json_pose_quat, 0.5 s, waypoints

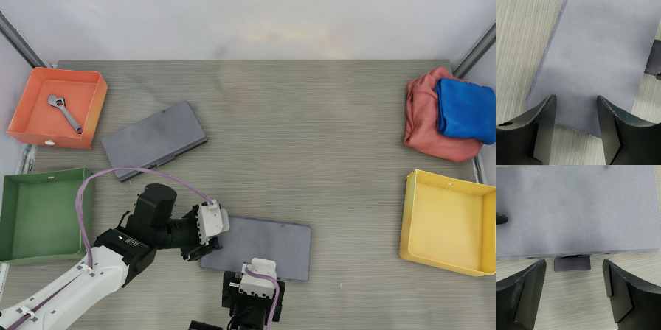R 188 -18 69, 81 -14 -57, -17 -99 1, 62. L 283 65 62, 16 -79 -59, -97 -23 5, 45. Camera 135 -7 863, 37 1 -93, 1 -100 0
{"right": {"position": [0.188, -0.018, 0.069], "rotation": [0.045, 0.882, -0.070, 0.463], "gripper": 0.062}, "left": {"position": [0.283, 0.065, 0.062], "rotation": [0.297, 0.705, -0.546, 0.342], "gripper": 0.045}}

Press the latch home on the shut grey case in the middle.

{"right": {"rotation": [0.045, 0.881, -0.071, 0.465]}, "left": {"position": [0.279, 0.067, 0.043], "rotation": [0.297, 0.703, -0.549, 0.339], "gripper": 0.044}}
